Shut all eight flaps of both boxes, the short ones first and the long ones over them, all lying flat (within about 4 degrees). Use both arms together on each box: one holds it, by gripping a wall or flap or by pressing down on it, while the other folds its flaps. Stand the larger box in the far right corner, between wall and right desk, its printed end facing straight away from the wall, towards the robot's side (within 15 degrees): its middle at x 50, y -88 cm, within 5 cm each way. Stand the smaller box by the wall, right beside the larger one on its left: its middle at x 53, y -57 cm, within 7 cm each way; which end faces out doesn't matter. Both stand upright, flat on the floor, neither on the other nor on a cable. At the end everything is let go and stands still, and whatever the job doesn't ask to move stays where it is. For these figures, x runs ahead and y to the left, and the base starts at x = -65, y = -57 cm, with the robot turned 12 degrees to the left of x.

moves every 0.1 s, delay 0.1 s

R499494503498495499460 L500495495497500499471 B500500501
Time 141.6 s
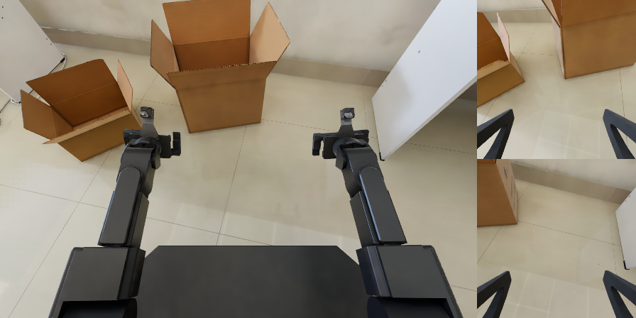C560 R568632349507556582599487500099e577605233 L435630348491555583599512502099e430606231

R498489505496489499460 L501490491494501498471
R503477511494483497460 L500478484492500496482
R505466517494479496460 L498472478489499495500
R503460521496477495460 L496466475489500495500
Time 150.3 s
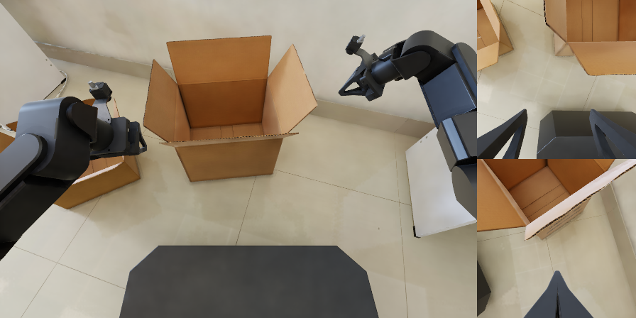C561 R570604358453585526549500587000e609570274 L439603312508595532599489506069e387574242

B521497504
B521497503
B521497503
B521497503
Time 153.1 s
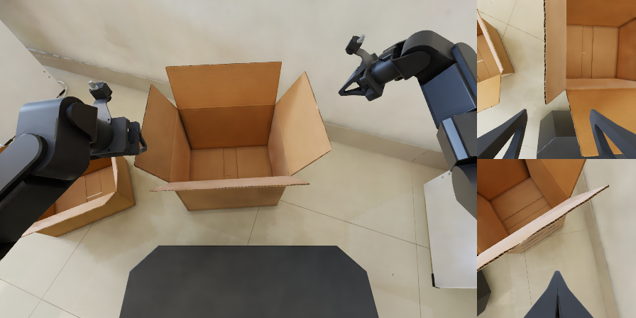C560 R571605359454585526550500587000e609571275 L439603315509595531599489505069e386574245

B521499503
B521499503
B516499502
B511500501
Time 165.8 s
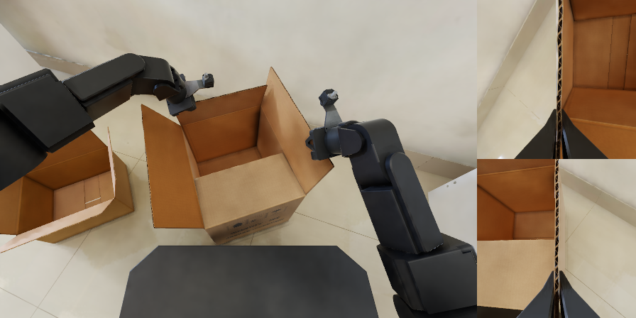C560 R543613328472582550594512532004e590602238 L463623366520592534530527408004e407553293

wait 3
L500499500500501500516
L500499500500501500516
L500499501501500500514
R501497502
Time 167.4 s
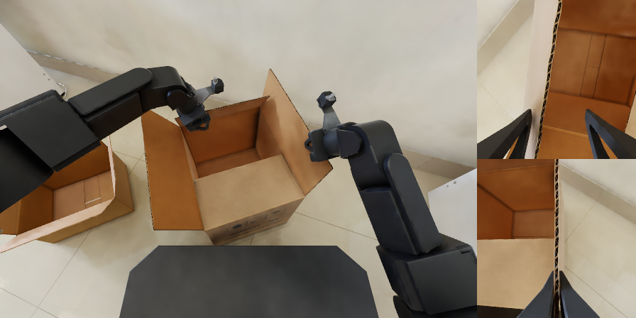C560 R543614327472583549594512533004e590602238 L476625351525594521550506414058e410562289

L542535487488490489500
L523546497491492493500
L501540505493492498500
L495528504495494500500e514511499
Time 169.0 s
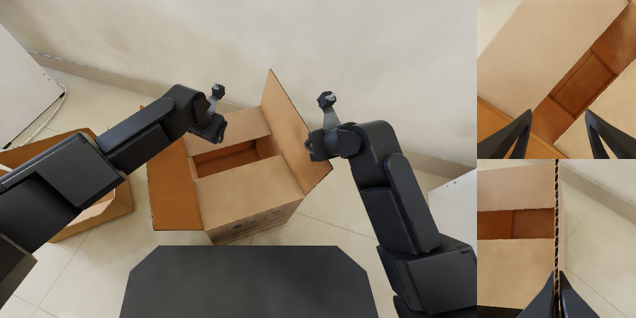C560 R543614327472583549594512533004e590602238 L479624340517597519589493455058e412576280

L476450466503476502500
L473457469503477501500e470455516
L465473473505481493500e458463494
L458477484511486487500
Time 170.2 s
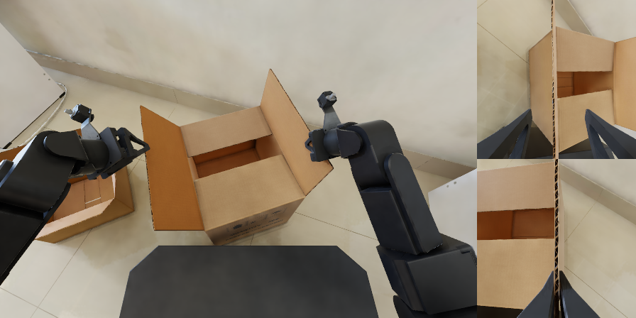C560 R543614327472583549594512532004e590602238 L438605316533577554581447526058e387579228

hold
hold
hold
L509510503499500499500
L516521505
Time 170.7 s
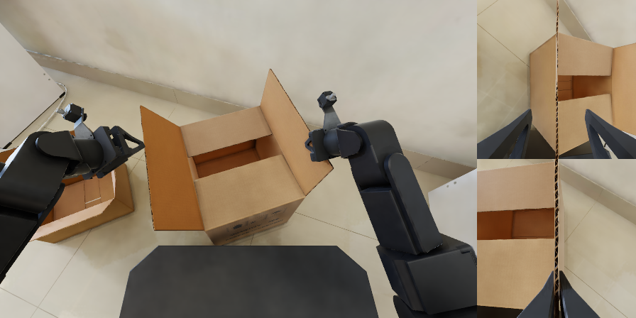C560 R543614327472583549594512532004e590602238 L439606317533577554581447526058e388580227

L520531508
L517532513
L509523512
L505515508
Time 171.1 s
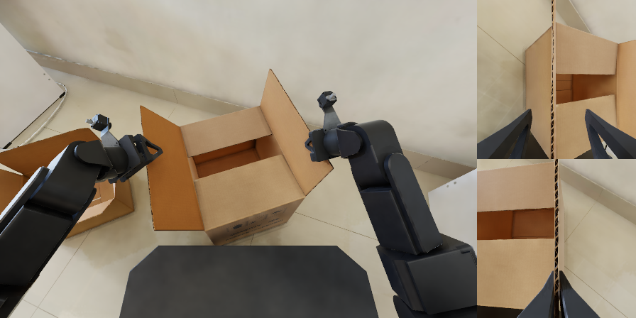C560 R543614327472583549594512532004e590602238 L447617319535577553580446526058e393585228

L499506505500499501460
L499501504500499500460
L499499503500499500460
L498499503500500500474
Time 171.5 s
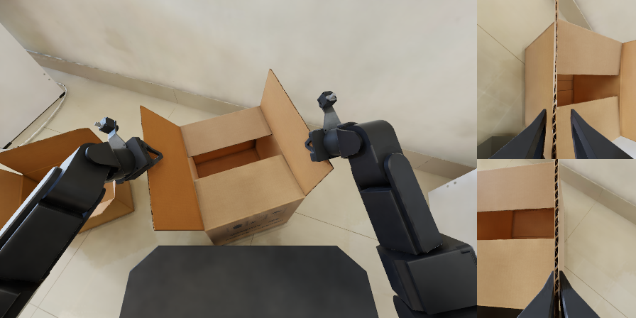C560 R543614327472583549594512532004e590602238 L447619320534578553580446527008e395586229

L499499504500500500492
L498499504500499501495
L498499503
L499498502
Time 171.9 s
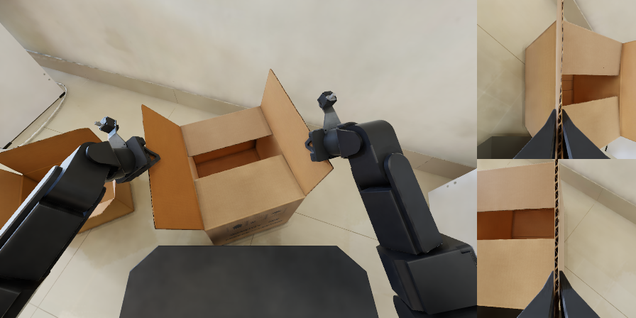C560 R543614327472583549594512532004e590602238 L447619320534578553580446527005e395586230

L499499502
L499499502
L499499502
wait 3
R497492499501500497497 L500492500
R495485498502500495497 L501485500
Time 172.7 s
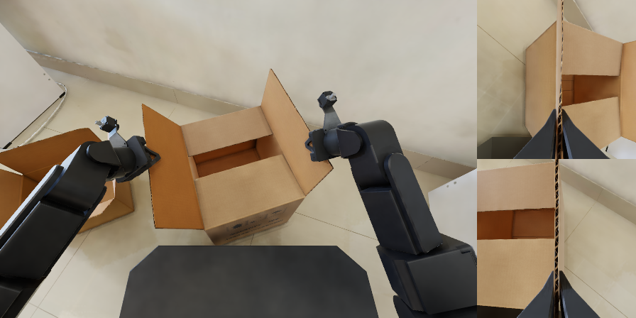C560 R543614327473583548594512532004e590602238 L447619320534578553580447527005e395586231

R497477497505500490497 L510480502501501500496
R501473497508500487497e510493513 L520476506
R510478496509501484497e517490509 L533481511503503500496
R521487494509502480497 L547486514503505498496
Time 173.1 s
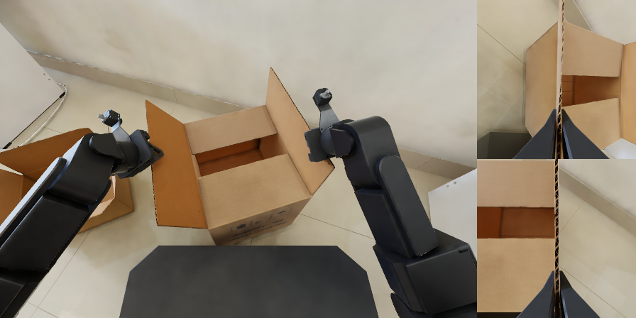C560 R544609325487584552595496530004e590602240 L452614321534579552581448527005e396587236

R522496493507503481497 L547493511501505498496
R518502492505502483497 L541497508500505499496
R511503492503501489497 L529500505500503500496
R509502494502501493497 L522500503500502499496
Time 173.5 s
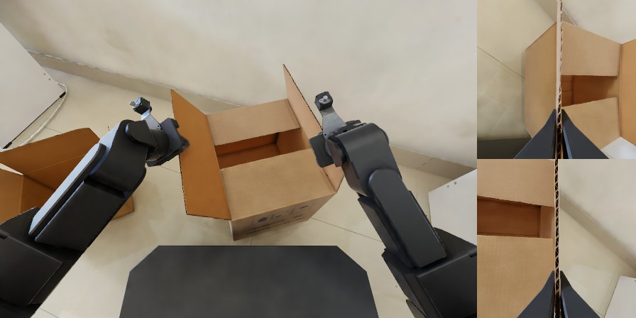C560 R552608324511580559591468525004e594600240 L468611326537577551581446522004e404590247

R504501495501500497497 L512498501
R500500497 L506498500
R499499497 L503497500
R499499497 L502498500
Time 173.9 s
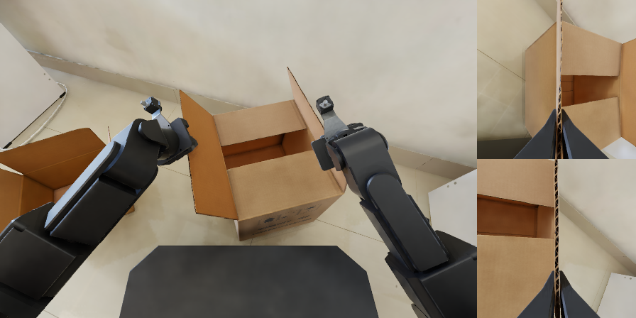C560 R555608324516578560590464524004e596599239 L472612327538577551581446522004e407591250

R499499497 L502497500
R499499497 L502497500
R498499497 L502497500
R498499498 L502498500
R498499499 L501497500
R498499499 L501498500
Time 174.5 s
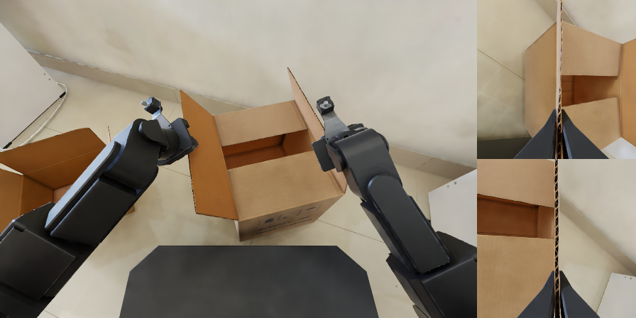C560 R555608323515578560590464524004e596599239 L472612327538578550581446522004e407591250

L501498500
L501498500
L501498500
L501498500 B502500494
B503499489
B504498483
B504498481
B505497480
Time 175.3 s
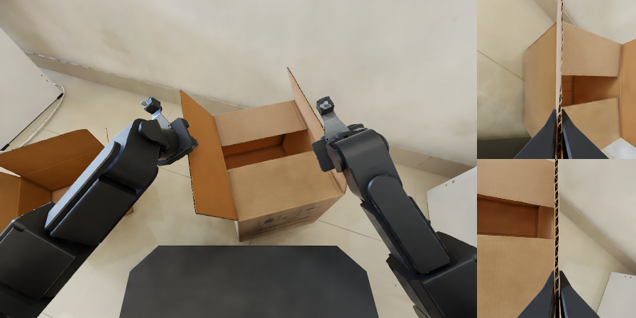C560 R556608323516578560590464523004e597599238 L473612327539578550581446521004e408591251

B505496479
B505496480
B505496480
B505496479
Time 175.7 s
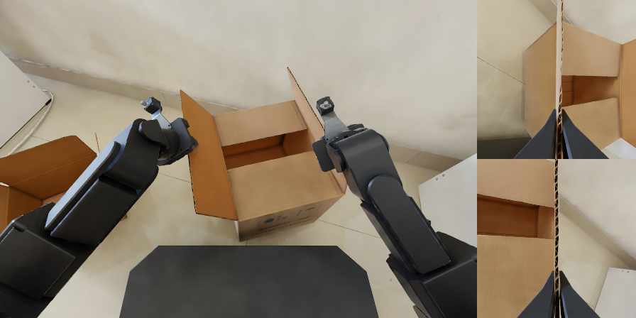C560 R559605324516578560590464523004e600597240 L477609328538577550581446521004e411589252

B504496479
B504496479
B504496479
B505496480
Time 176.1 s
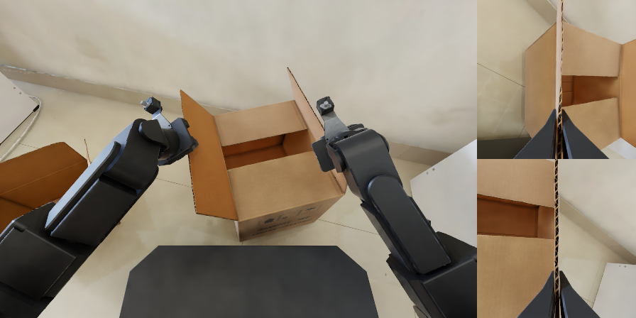C560 R559608324516578560590464523004e601599239 L477612328538577550581446521004e411592252

B505496480
B505496480
B505496480
B505496479
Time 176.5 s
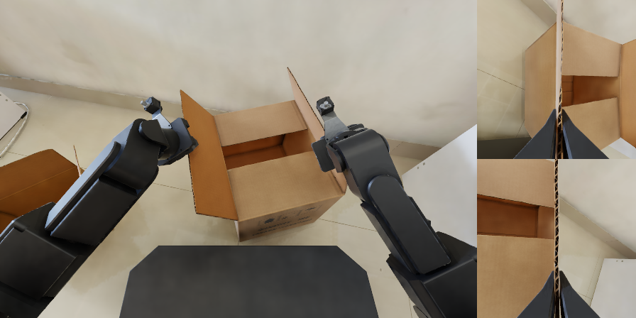C560 R560606326516578560590464523004e600598241 L477610331539577550581446521004e411590255

B505496479
B505496479
B505496479
B505496480
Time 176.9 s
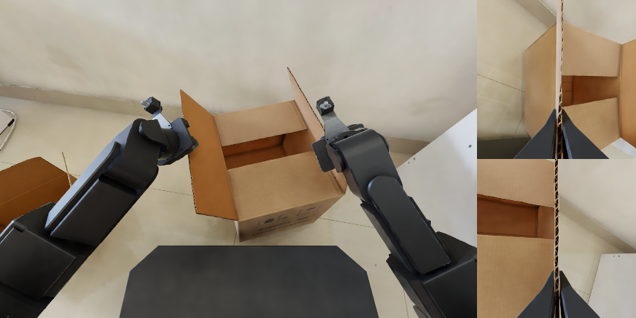C560 R557608322516578560590464524004e599600237 L475612325538577550581446521004e410592249

B505496480
B505496480
B505496480
B505496479
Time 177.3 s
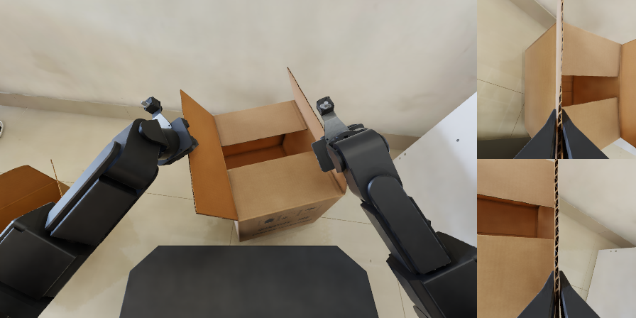C560 R558606321516578560590464523004e599598236 L475610325538577550581446521004e410590249

B505496479
B505496479
B505496479
B505497479
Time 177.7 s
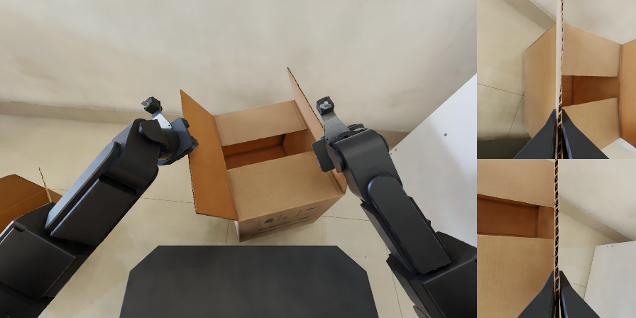C559 R555610327517578560591464521004e594601242 L473613333540577550582446519005e406593258

B505497480
B505497480
B505496480
B505496480
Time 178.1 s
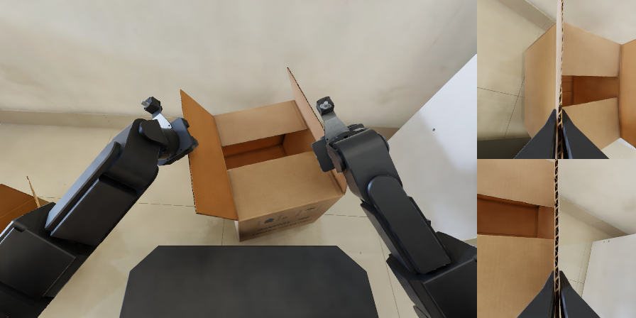C560 R557608324516578560590464524004e599599239 L475612327538577550581446521005e409592251

B505496480
B505496479
B505496479
B505496479
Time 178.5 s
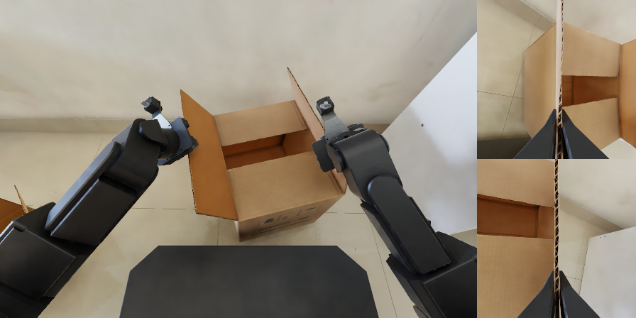C560 R560608324517578560590464522004e600599239 L478611329539577550582446520005e411591254

B505496479
B505497480
B505497480
B505497480
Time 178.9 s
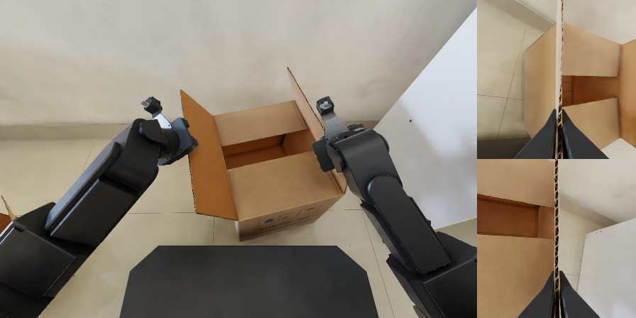C560 R555609323516578560590464523004e596600238 L473613328539577550581446521005e407593252

B505496480
B505496480
B505496479
B505496479
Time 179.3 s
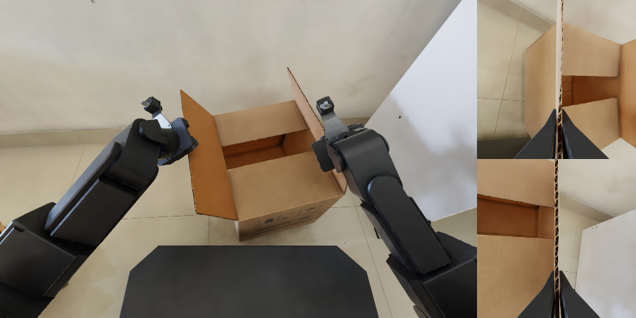C560 R556608322516578560590464523004e597599237 L473611326539577550581446521005e408591250

B505497479
B505497479
B505497480
B505496480
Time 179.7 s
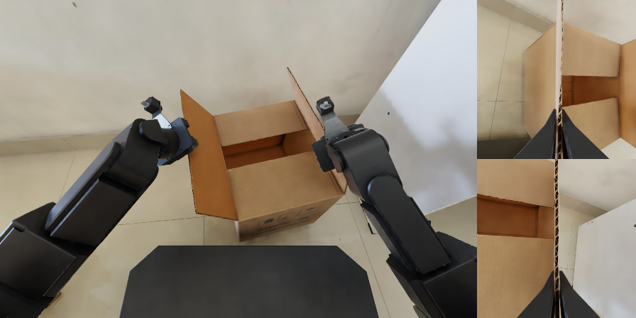C560 R556609321516578560590464523004e596600236 L473613326539577550581446520005e407592250

B505496480
B505496480
B505497480
B505497479
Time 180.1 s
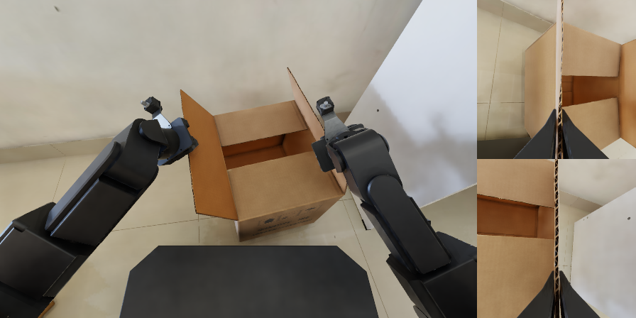C560 R558609319517578560591464522004e597600233 L475613324539577550582446520005e409593250

B505497479
B505497479
B505496479
B505496479
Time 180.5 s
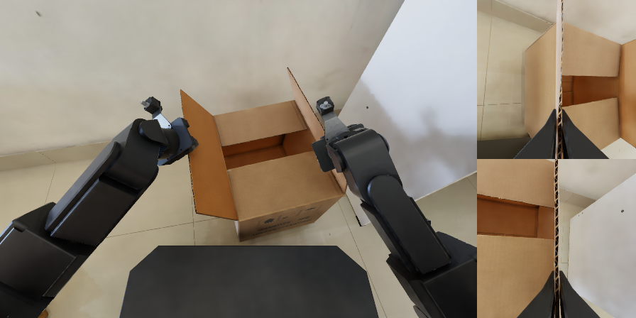C560 R558604326516578560590464524004e599595242 L475608330538577551581446521005e410587254

B505496480
B505497480
B505497480
B505497480
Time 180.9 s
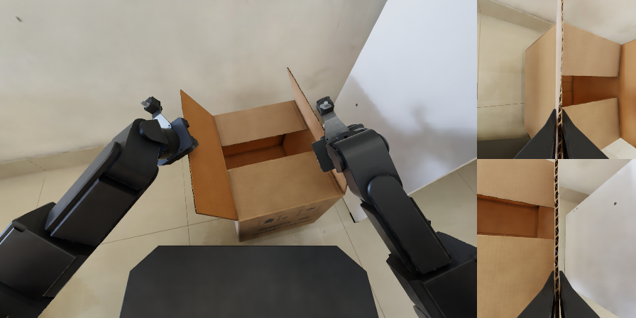C560 R559607320516578560590464523004e600598236 L477611325539577550581446521005e411591250

B505497480
B505497480
B505497479
B505497479
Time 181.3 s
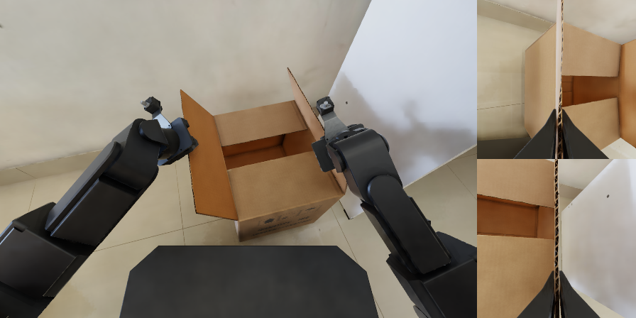C560 R556612325516578560590464524004e598603241 L474616329538577551581446521005e408596253

B505497479
B505497479
B505497479
B505496480
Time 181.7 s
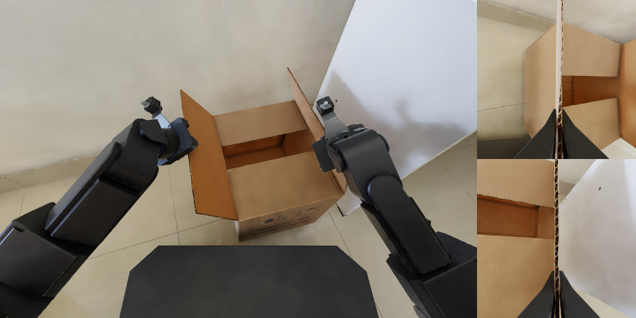C560 R556605327516578560590464523004e597597243 L474609331538577550581446521005e408589255

B505496480
B505496480
B505497480
B505497479
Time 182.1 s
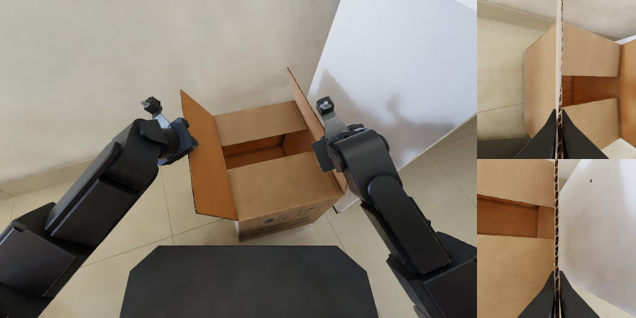C560 R558608320516578560590464524004e600599235 L476612323538577551581446522005e410592247

B505497479
B505497479
B505497479
B505498485
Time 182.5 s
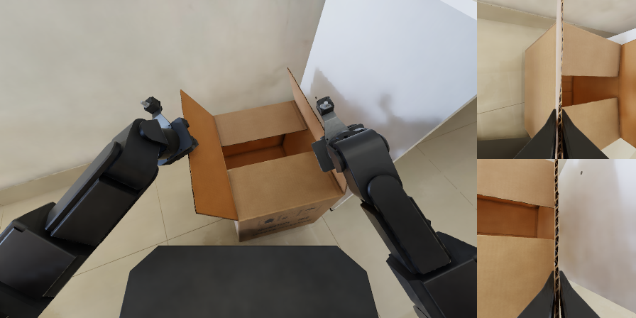C561 R556608322516578560590464523004e597600237 L474612326539577550581446520005e408592251

B504499491
hold
hold
hold
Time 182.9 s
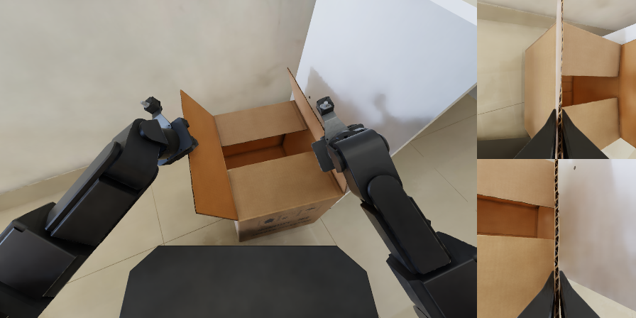C560 R556608323516578560590464524004e597599239 L473612327538577551581446522005e408592250

hold
R500500508 L500500506
R499500517500498499497 L499500511500498501496
R499502533500496498497 L498500523500496501496
R499502546501496498497 L499499532500495500496
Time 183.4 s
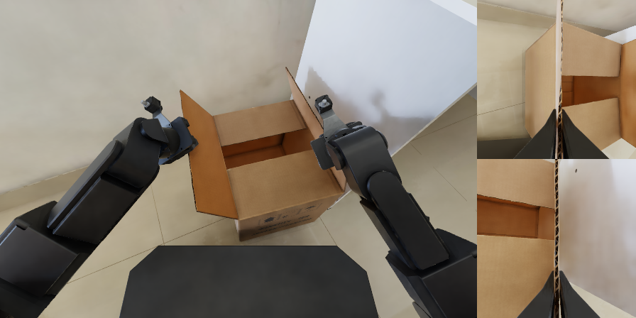C560 R555608328514578561589463527004e597598243 L473612329537578551581446523005e410592253

R498504556500495497497 L498501539500493500496
R496506562500494496497 L497503542499492500496
R495508560500494497497 L497506539499492500496
R495511554500494497497 L497507536499492500496
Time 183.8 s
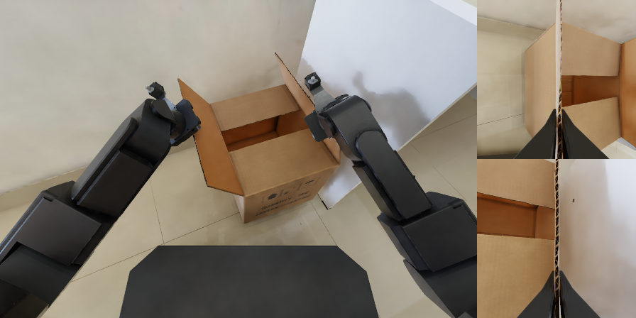C560 R554609347512576564585459533004e597595256 L474612342533577555579446529004e415592260

R495514537499497497497 L496512525499495500496
R495516524499500497497 L496513520
R495514511 L495511511
R496512506499501498497 L496508507
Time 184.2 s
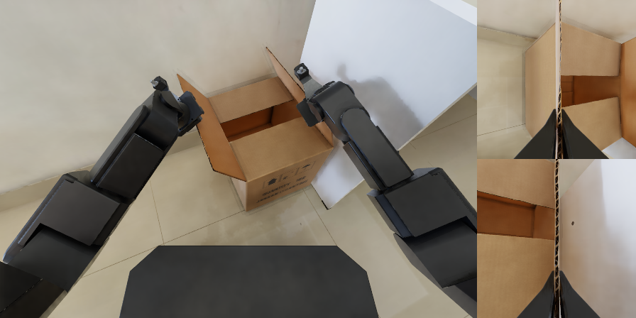C560 R552613359511575565582456537004e594592265 L473616351530577556578446533004e419592264

R499509504 L498506505
R498509504 L497506504
R499508503 L497505502
R499505502 L498503501
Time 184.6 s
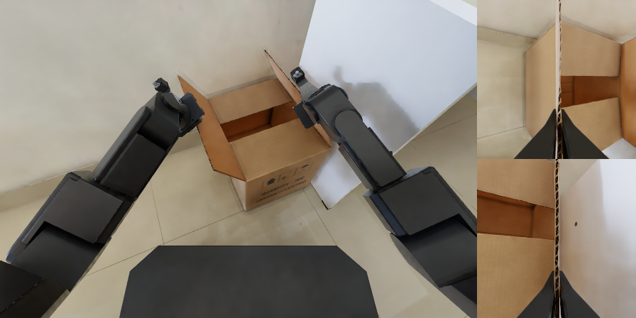C560 R552616360513574566581454536004e593592265 L473618352530577556578446532004e420592264

R499504502 L498502501
R499504502 L498502501
R499504502 L498502500
R499503501 L498502500
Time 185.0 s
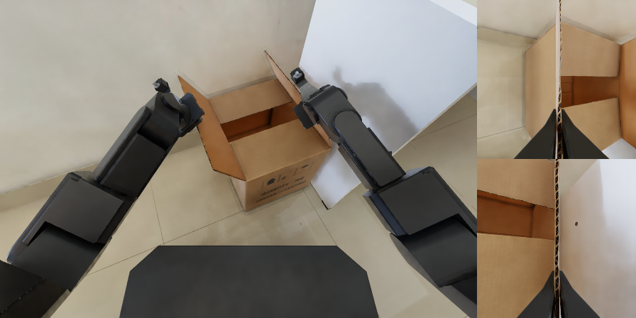C560 R552616360513575565581454536004e592592265 L473618352530577556577446533004e420592264

R499502501
R499500501
R499500501
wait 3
R500500501500500500517
R500500501500500500517
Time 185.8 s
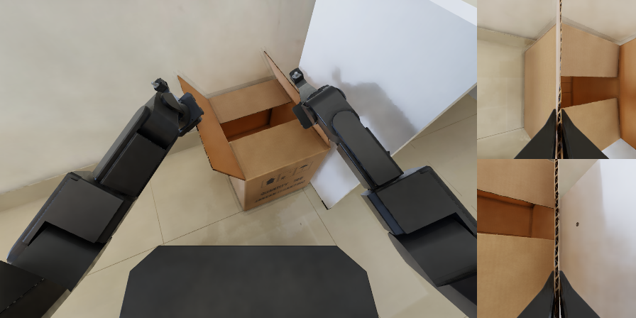C560 R552617360513575565581455536006e592592266 L472618353530577557577446533004e420592264

R500500500500500500514
R504499500
R505499500
R505499500
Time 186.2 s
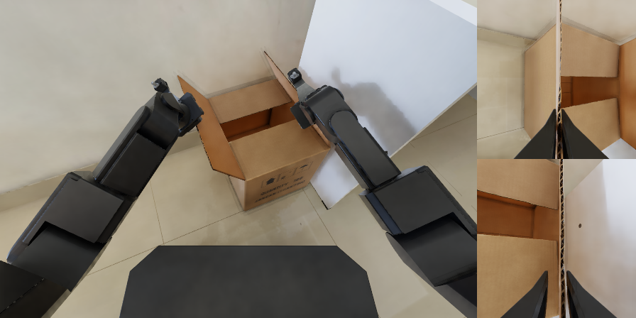C560 R550617360512575565582455536019e591592266 L472618353530577557577446533004e420592264

R503499500
R497486495
R491474489
R489460491502500502500
R490454494502500504500
R501471499501502508481
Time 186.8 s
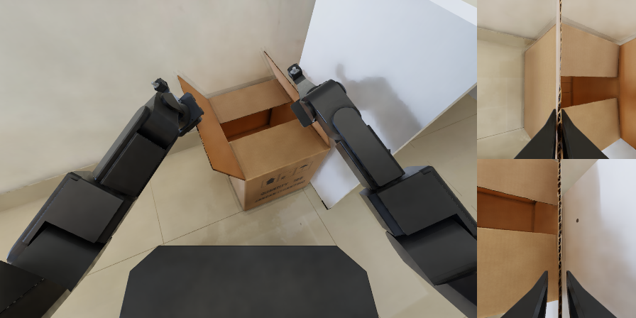C560 R549610356514577562582456537019e591592266 L472618353530577557577446533004e420592264

R511488503500505510481
R511523492495510512493
R504546483492512514500
R497574473487512516500
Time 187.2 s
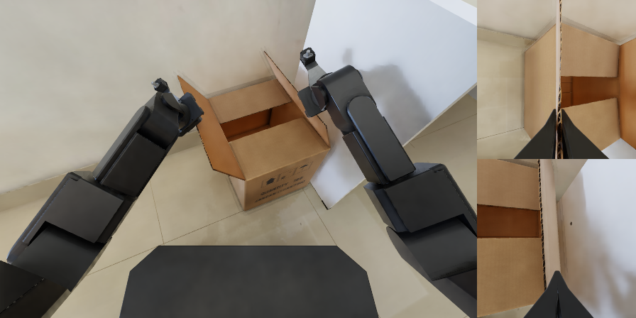C560 R552610356507580559591471528000e590594264 L472618353530577557577446533004e420592264

R490580472486512518500
R495570482488511515500
R501561490490509511500
R503542495493507507500
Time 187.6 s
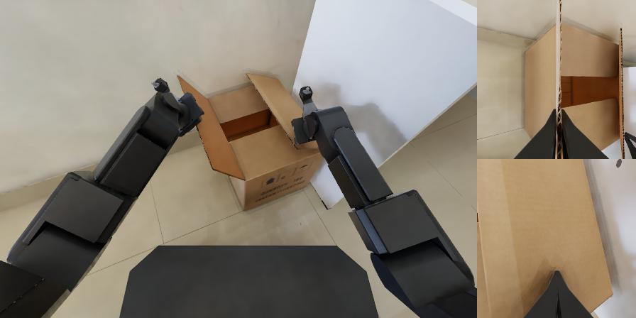C560 R549635350496587548598494519000e584600256 L472619353530577557577446533004e420592264

R502529494495505504500
R498520494496503504500
R497518494496503504500
R498513494497502502500
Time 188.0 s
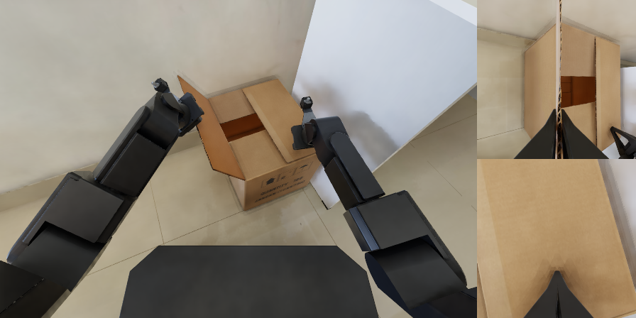C560 R550642350495589545599498515000e582601256 L472619353530577557577446533004e420592264

R499510494498501501500
R499509494
R499509494
R499509493
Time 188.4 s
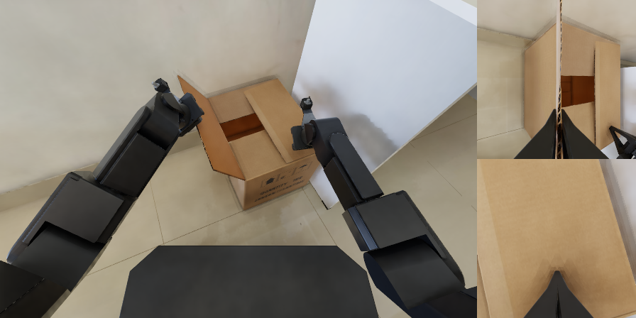C560 R550643350495589546599499514000e582601255 L472619353530577557577446533004e420592264

R499509493497501501500
R499508494
R499506495
R499505496
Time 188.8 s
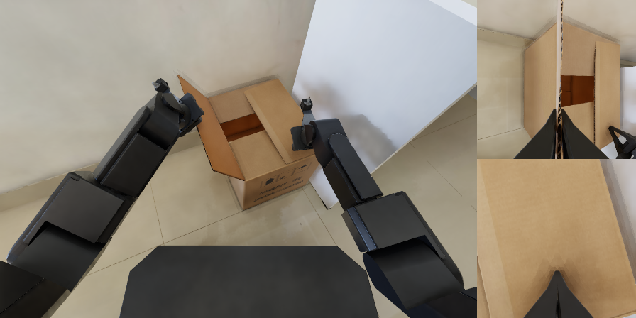C560 R550643350494589545599499514000e582601255 L472619353530577557577446533005e420592264

R499505496
R499505496
R499505496
R499505496
R499505496
R500505496
R500505496
R500505496
R500505496
R500505496 L500499500500499500521
R500505496 L500499500500499500521
R501505497 L501498501500500500517
R501504497
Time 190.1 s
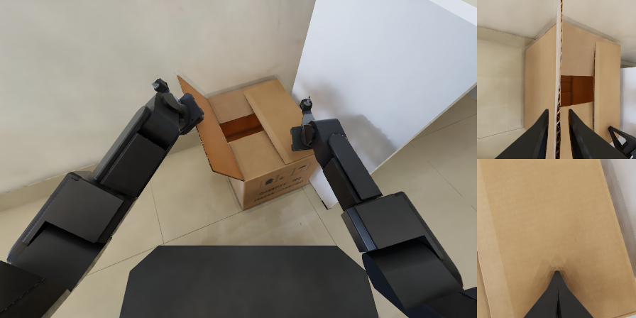C560 R549643350494589545599500514000e581601255 L472619353530577557577446533022e420592264

R501504497
R501504497
R501504497
R501504497 L513491502501502502540
R501504497 L525483504501504502540
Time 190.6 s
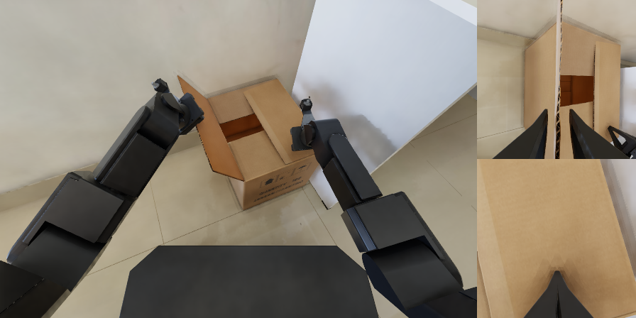C560 R549643350494589545599500514000e581601255 L472619353529577556577446534030e421592265

R501504497 L545470507503509503533
R501504497 L555464508504511504514
R501504497 L563474508505515505506
R501504497 L567486507506517506500
